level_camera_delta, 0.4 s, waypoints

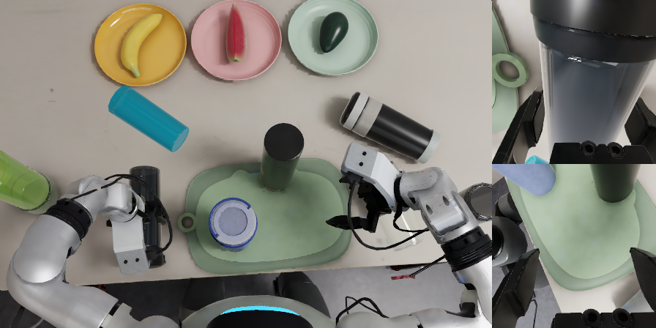R 161 813 160, -67 74 5, 36 27 89, 82. L -194 918 141, 10 99 -3, -99 10 -8, 64. Camera 939, 0 96 27, 100 0 0

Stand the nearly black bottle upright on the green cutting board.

R600504513467551461501 L497457501500500500459
